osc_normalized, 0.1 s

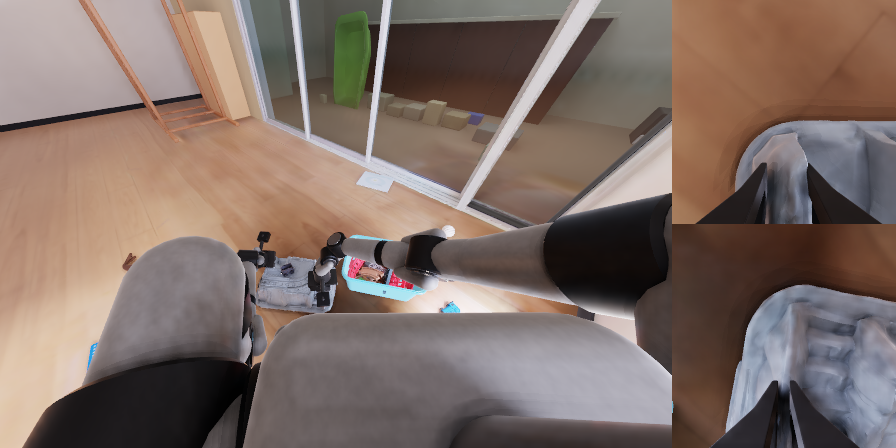R 377 107 76, -16 -3 -99, -9 100 -1, 6. L 534 347 69, 56 -11 -82, -10 -99 6, 20. Base. Camera 62 58 772, 70 0 -72, 0 -100 -1

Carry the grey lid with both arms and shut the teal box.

[0.000, 0.000, 0.000, -0.001, 0.004, -0.001, 1.00, 0.004, 0.008, 0.013, 0.001, -0.004, 0.003, 1.00, 0.000, 0.000, 0.000]
